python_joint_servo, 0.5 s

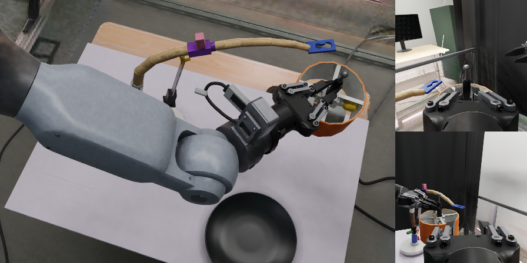R joints -35 37 16 76 46 -6 -72, 571 -250 381, 44 89 -11, 90 -44 7, 45. L joints 137 61 -81 -116 -96 -20 -46, 560 -84 362, 79 -56 -26, -59 -80 -6, 15. Camera 156 30 983, 37 12 -92, 32 -95 0
right.servo_j([-0.609, 0.653, 0.286, 1.327, 0.805, -0.100, -1.248])
right.gripper.move(0.045)
left.servo_j([2.392, 1.061, -1.417, -2.022, -1.677, -0.351, -0.796])
left.gripper.move(0.015)

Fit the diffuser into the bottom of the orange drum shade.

right.servo_j([-0.601, 0.637, 0.261, 1.326, 0.820, -0.093, -1.239])
left.servo_j([2.628, 1.346, -1.505, -1.720, -1.787, -0.458, -1.229])
left.gripper.move(0.000)
